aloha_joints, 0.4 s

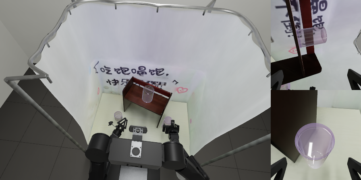R joints 11 38 25 -109 -32 -26 24, 360 -281 182, 83 5 -56, 7 -100 2, 92. L joints -23 -5 -7 104 92 -25 -19, 314 106 295, 85 -45 26, -27 4 96, 99. Camera -187 0 1461, 57 4 -82, 10 -99 2
[-0.396, -0.082, -0.125, 1.821, 1.604, -0.432, -0.327, 0.99, 0.190, 0.667, 0.431, -1.898, -0.560, -0.462, 0.427, 0.92]

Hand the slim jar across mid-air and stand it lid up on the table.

[-0.396, -0.082, -0.125, 1.821, 1.604, -0.432, -0.328, 1.00, 0.077, 0.604, 0.461, -1.705, -0.591, -0.381, 0.378, 0.92]
